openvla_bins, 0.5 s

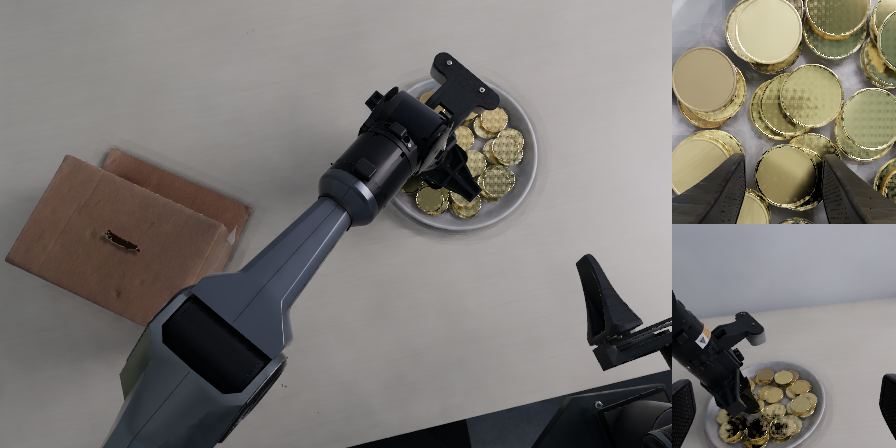R 270 25 561, -34 -86 39, 94 -29 20, 100. L 116 -90 785, 24 -3 97, 70 70 -15, 40. Camera 769, 0 -21 -98

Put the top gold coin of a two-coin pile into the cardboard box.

128 128 128 128 128 128 255 128 128 128 128 128 128 75
